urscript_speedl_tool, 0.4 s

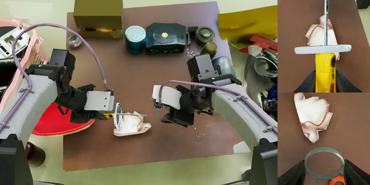R 86 758 268, -54 84 3, 15 6 99, 47. L -98 733 257, 59 80 -6, -8 -1 -100, 22. Camera 852, 0 92 40, 100 -1 0

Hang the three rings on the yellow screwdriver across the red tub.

speedl(in_tool([0.048, -0.067, -0.056, 0.02, 0.69, -0.04]), a=5) # right
rq_move(252) # right
speedl(in_tool([0.000, 0.000, 0.000, 0.00, 0.00, 0.00]), a=5) # left
rq_move(255) # left
